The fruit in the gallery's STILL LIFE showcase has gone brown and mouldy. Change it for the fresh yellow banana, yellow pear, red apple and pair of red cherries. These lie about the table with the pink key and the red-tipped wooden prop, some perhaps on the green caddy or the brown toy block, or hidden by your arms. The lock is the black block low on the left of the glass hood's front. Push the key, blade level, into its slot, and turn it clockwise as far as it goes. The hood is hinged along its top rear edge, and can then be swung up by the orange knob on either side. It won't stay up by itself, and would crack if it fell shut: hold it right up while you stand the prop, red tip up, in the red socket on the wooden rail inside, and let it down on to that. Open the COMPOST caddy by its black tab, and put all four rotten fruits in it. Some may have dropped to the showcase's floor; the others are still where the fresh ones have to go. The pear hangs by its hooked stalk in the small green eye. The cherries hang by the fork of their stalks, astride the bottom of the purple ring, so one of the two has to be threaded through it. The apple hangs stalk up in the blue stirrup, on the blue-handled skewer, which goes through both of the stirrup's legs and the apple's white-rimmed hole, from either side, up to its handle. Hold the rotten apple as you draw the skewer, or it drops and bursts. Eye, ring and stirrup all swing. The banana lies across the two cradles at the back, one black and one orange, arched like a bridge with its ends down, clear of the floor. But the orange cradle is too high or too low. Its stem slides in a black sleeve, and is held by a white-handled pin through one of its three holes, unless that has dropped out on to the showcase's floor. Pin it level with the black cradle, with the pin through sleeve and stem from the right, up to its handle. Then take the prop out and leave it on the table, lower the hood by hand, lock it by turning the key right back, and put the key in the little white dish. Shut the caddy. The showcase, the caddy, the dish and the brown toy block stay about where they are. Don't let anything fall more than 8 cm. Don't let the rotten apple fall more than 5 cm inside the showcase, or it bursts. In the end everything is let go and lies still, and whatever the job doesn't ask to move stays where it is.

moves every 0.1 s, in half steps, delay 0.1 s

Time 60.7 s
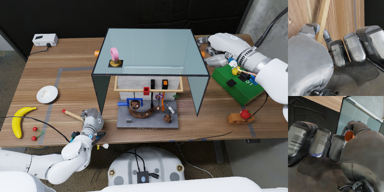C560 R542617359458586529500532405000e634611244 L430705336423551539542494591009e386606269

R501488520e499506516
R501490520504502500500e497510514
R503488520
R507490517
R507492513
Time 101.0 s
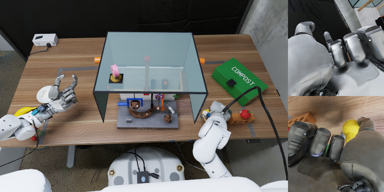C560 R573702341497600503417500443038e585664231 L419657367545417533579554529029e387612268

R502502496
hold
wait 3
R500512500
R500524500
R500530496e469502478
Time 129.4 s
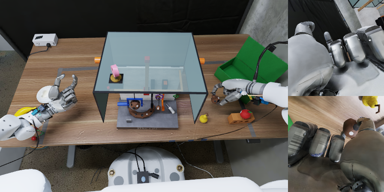C560 R587689356479596481509483402038e623637248 L419657367545417533579554529030e387612268

R567496539495500480490
R542494527499500486490
R542494527499500486490
R554498530495500482490
R568494537495502480490
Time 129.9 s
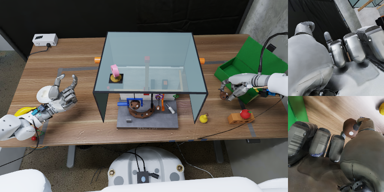C560 R600689363494597477506477403038e626632256 L419657367545417533579554529030e387612268

R544492527499502486490
R542494525499502486490
R556496528495502480490
R568492535496502476490
R542488529499502486490
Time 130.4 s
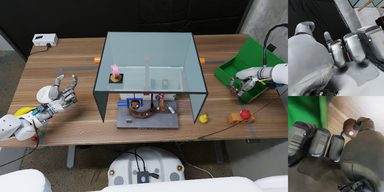C560 R614689370510596474500474404038e626627265 L419657367545417533579554529030e387612268

R540490527499504486490
R556496528496504478490
R562492530496504476490
R562488534498506474490
R564492535498506470490
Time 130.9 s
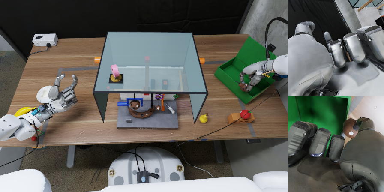C560 R626689375525592470492471405038e626624273 L419657367545417533579554529030e387612268

R546494527498506478490
R542496529498506478490
R556500532498508470490
R536500525499506480490
R521516520499504488490
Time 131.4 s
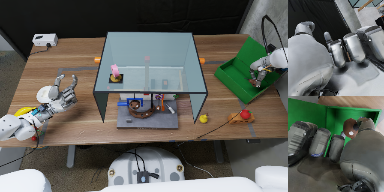C560 R641689382545582466479472406038e623623281 L419657367545417533579554529030e387612268

R527534516497504486490e486502523
R513550509499502492490e489506517
R502548504
R500544500
R498528498
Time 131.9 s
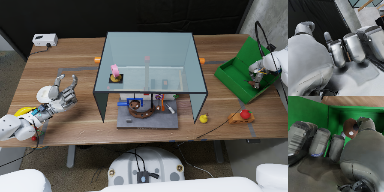C560 R645699384550579465476474407037e620624284 L419657367545417533579554529030e387612268

R498524498
R500522500
R500524498
R500520500
R500518500
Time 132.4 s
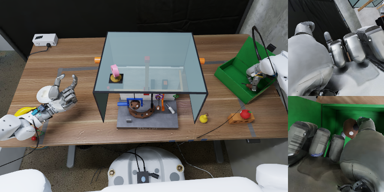C560 R645703384550579464476473407038e619626285 L419657367545417533579554529030e387612268

R498516500
R498516500
R500516500
R500512498
R500504500
